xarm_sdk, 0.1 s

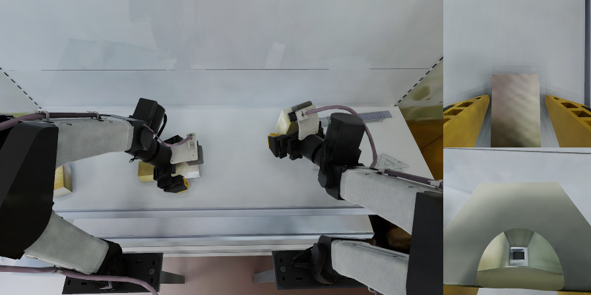R 329 -189 87, 79 36 -49, 42 -91 0, 78. L 253 88 16, 4 -50 -86, -100 -8 0, 84. Camera -28 -2 620, 50 -2 -87, -2 -100 1
right.set_servo_cartesian([329.3, -189.3, 87.1, -179.8, -60.8, 24.4])
right.set_gripper_position(705)
left.set_servo_cartesian([253.0, 88.5, 16.1, 179.7, -30.1, -85.2])
left.set_gripper_position(758)

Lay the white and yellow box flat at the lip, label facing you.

right.set_servo_cartesian([328.1, -192.1, 80.9, -179.8, -59.6, 23.4])
right.set_gripper_position(632)
left.set_servo_cartesian([253.0, 88.5, 16.1, 179.8, -30.0, -85.2])
left.set_gripper_position(762)
